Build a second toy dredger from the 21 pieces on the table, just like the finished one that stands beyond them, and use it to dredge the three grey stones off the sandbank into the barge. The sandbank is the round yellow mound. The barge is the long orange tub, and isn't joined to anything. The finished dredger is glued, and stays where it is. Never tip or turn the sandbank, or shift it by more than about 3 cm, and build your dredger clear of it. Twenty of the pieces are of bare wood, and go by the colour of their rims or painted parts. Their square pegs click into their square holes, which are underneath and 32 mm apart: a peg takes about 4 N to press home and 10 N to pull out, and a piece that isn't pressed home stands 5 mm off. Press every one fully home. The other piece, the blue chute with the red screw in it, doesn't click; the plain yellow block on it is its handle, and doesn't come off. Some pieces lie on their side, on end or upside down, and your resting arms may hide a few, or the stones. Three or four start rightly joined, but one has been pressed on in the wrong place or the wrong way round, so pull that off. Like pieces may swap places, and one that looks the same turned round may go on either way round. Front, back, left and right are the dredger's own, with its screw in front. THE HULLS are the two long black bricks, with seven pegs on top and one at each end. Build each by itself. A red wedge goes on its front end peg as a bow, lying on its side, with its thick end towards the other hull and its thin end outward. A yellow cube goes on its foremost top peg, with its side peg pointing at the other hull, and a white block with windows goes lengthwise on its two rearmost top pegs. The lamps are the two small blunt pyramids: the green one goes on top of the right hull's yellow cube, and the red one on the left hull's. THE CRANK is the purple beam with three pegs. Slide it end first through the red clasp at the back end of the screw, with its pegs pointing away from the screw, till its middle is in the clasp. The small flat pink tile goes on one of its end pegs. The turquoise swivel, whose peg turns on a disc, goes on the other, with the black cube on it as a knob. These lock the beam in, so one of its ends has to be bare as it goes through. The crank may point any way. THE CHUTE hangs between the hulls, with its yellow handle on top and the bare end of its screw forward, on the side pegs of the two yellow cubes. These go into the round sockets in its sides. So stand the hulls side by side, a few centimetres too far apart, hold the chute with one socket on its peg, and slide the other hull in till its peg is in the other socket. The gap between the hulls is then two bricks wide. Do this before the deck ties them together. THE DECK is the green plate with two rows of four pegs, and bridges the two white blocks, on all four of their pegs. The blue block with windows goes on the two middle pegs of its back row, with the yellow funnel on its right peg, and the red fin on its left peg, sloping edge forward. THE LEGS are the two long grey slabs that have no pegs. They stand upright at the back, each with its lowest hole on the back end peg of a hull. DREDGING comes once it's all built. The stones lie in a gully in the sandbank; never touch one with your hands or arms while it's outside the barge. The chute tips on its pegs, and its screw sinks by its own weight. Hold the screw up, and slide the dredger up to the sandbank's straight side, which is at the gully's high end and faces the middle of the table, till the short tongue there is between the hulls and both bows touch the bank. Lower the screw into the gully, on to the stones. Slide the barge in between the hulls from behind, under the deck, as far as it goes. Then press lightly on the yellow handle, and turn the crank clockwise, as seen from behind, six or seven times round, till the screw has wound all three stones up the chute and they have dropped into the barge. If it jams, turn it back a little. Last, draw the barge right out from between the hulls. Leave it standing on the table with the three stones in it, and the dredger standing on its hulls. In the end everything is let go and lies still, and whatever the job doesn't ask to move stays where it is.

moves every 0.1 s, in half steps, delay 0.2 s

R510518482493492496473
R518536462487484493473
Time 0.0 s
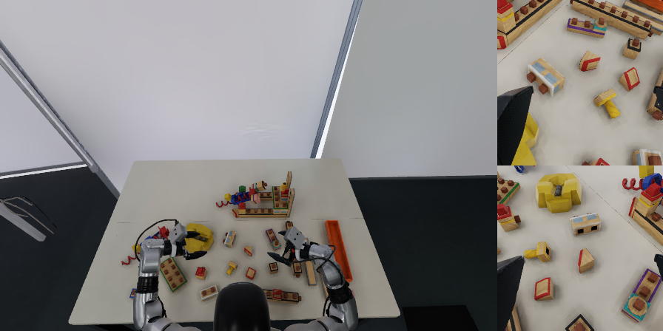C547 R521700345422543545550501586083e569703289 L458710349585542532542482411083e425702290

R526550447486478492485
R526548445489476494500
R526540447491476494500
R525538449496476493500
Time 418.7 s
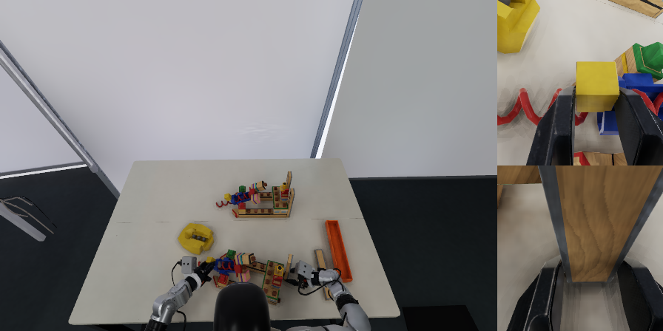C547 R536746332419553525528498596031e573700281 L463734341546544577584451478024e427717263

R491496497 L506500497
R491496497 L506500497
R491496497 L506500497
R491498497 L506500497
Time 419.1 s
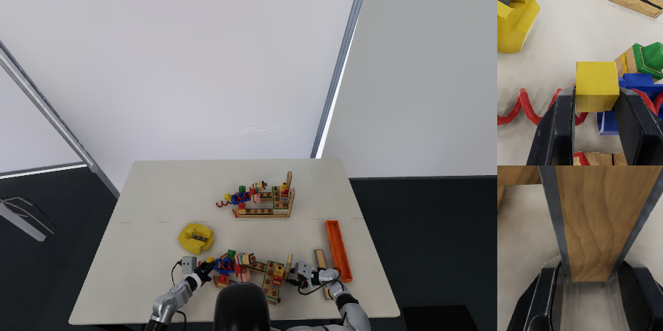C547 R536746332419553524528499596031e573700281 L463734341546544577584451478024e427717263

R491496497 L506500497
R491496497 L506500497
R490496499 L506500497
R491496497 L506500497
R491496497 L506500497
R491496497 L506500497
R491498497 L506500497
R491496497 L506500497
R499498499 L504500499
R503498500
R506500500499496504490 L501500499
R508500500
R513500501
R513502501
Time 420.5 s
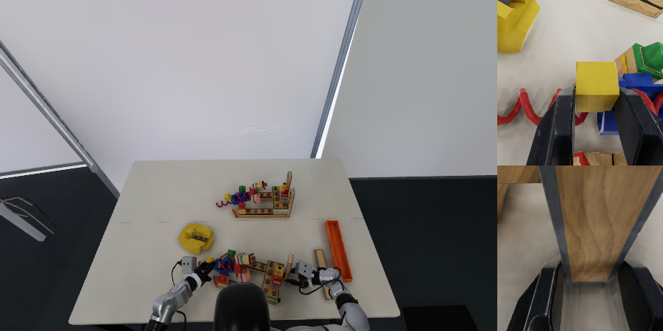C547 R536746332417552522526499597031e573701281 L463734341546544577584451478024e427717263

R511504503
R513508504
R513508504
R513508504499504496490
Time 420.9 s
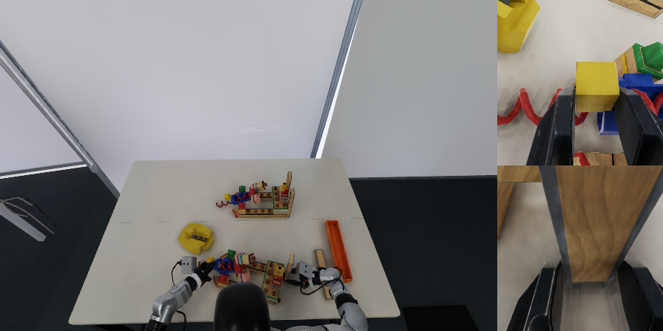C547 R536746332416550521524500597031e572702282 L463734341546544577584451478024e427717263

R511508503499504496490
R511508503499506496490
R511506503499506496490
R511506503497504497490
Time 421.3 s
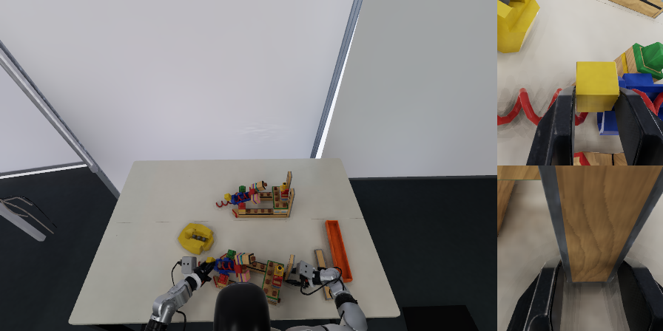C547 R536746332416550520523499597031e572702282 L463734341546544577584450478024e427717263

R510506501
R510506501
R508506500
R507506501
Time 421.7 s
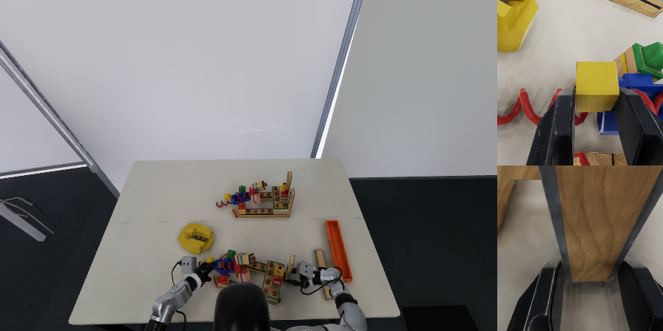C547 R536747332416550520523499597031e572702282 L463734341547544577584450478024e427717263

R507504501
R506504500
R506504500
R504504499
R503504500
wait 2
R501500501
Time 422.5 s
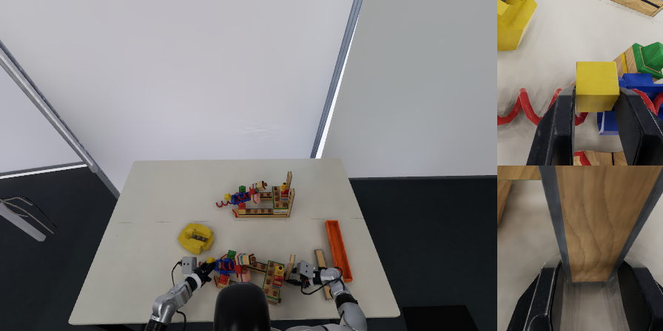C547 R536747332416550521524499597031e572702282 L463735341547544576583450477024e427717263

R501498504
R501498504
R503498503
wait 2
R500500503
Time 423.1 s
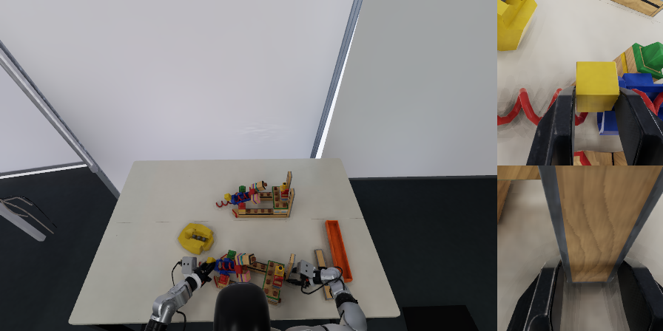C547 R537747332416550521524500597031e572702282 L463735341547544576583450477024e427717263

R499500504
R496500504
R493500504
R490498504
R489498503
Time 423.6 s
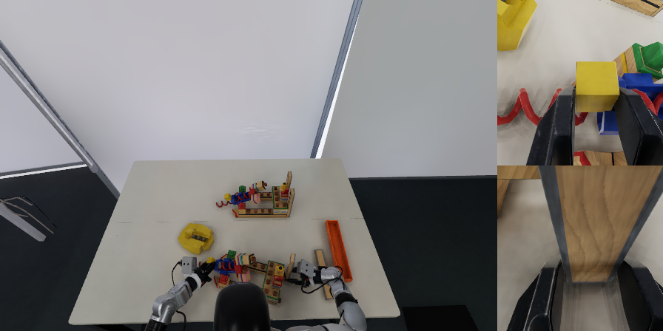C547 R537747333416551521524500597031e572702282 L463735341547544576583450477024e427717263

R487498502
R486496500
R483496500
R483496500
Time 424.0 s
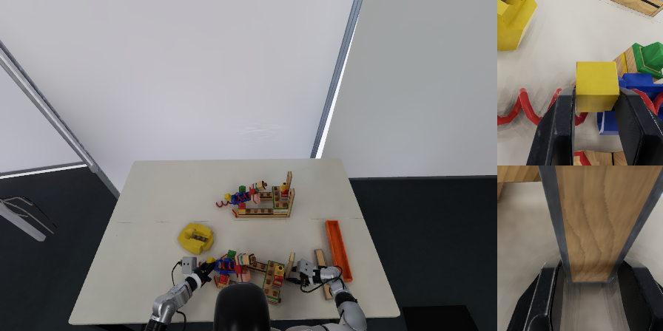C547 R537747333417551522526500597031e572702282 L463735341547544576583450477024e427717263

R483498500
R483498500
R483498500
R483498500
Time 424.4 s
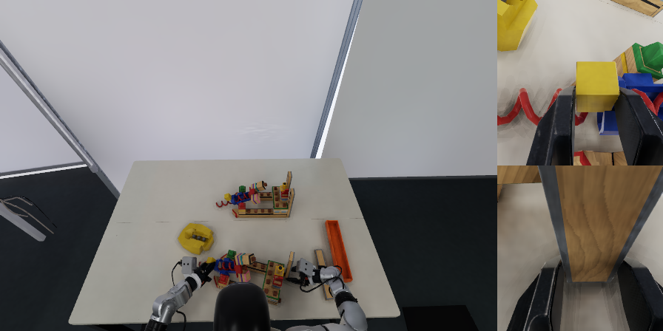C547 R537746334417552522526501596031e572702282 L463735341547544576583450477024e427717263

R483496500
R483496500
R483496500
R484498499
R483498500
R483498500
R484498499
R484498499
R484498499
R489496497
R496496496
R500494494
R500494494503496503490
R501494493
R503494491
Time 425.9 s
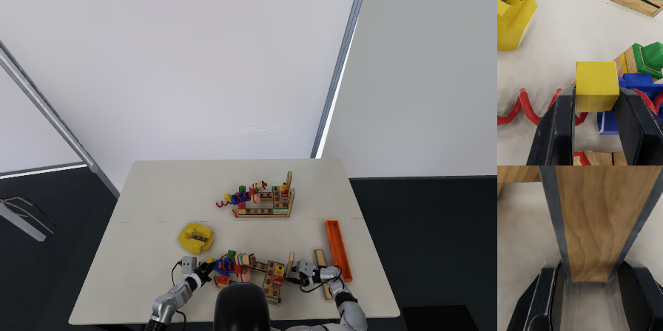C547 R537747334417552522526500597031e572702282 L463735341547544576583450477024e427717263

R500496494
R496496496
R494496497
R493496496
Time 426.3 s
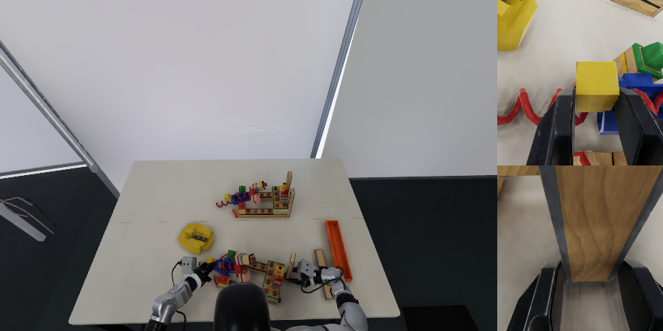C547 R538747333418552523526500596031e572702282 L463735341547544576583450477024e427717263

R493496496
R493496496
R493496496
R494496497
R494498497
R494498497
R496498499
R496498499
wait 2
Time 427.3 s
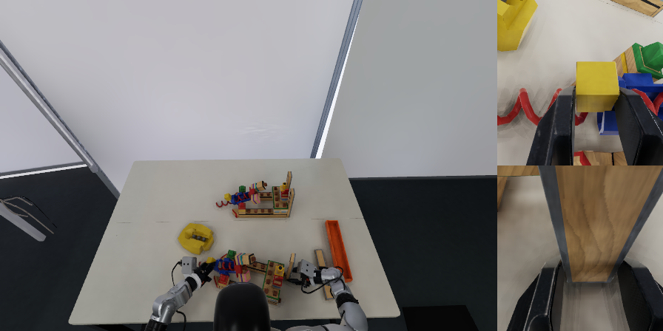C547 R538746333417552522525500597031e572702282 L463735341547544576583450477024e427717263

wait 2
R499498501
R497498503
R496498504
R496498504
R494498503
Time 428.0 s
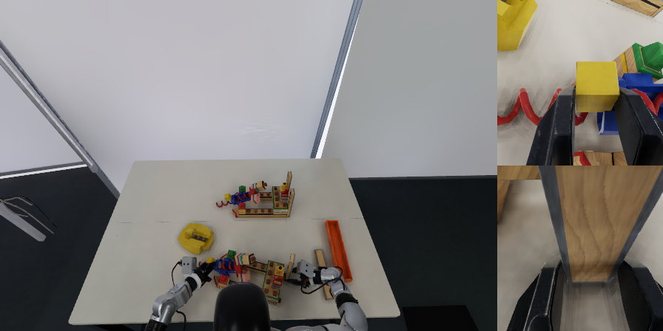C547 R537746332417551521525500597031e572702282 L463735341547544576583450477024e427717263

R493496504
R493496504
R490496504
R489494506
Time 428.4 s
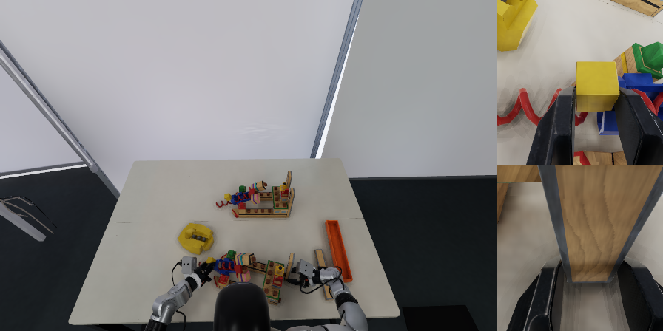C547 R536746332417552521525500597031e572702282 L463735341547544576583450477024e427717263

R489494506
R489494506
R489494506
R489494506
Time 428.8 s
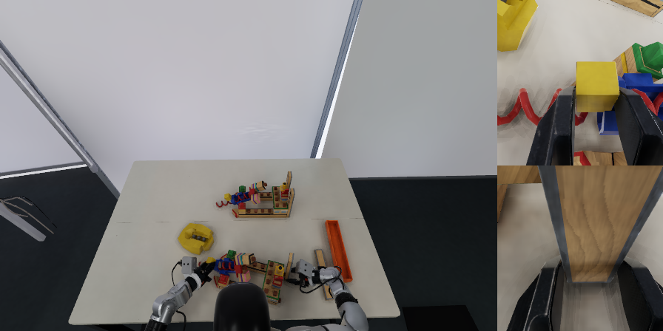C547 R536746332418553521525501597031e573701282 L463735341547544576583450477024e427717263

R489494506
R489494506
R489494506
R489494506
R490494504
R490494504
R489494506
R489494506
R490494504
R490494504
R496496504
R504498504
R506498503
R509498503
R509498503
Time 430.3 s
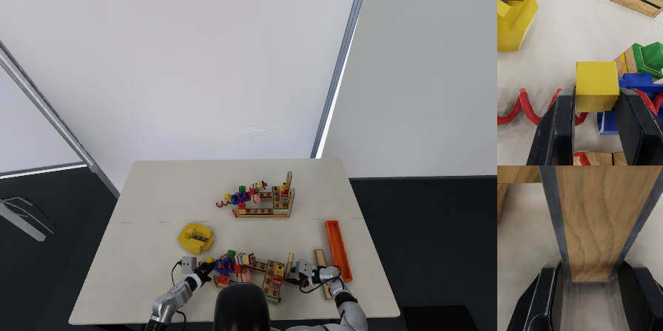C547 R536746333417552521525500597031e572702282 L463734341547544577584450478024e427717263

R507498504
R503498506
R500498506
R499498504
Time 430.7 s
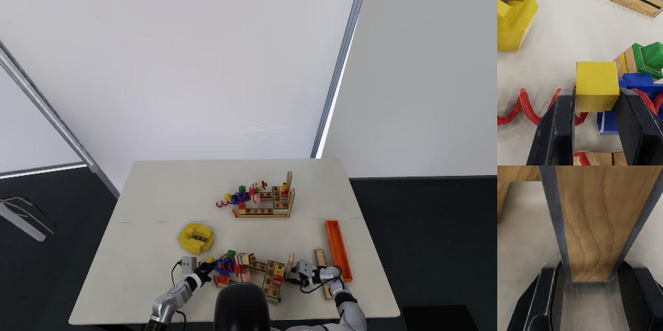C547 R536747333417551521524500597031e572702282 L463734341547544577584450478024e427717263

R496496507
R494496506
R492496506
R492494506
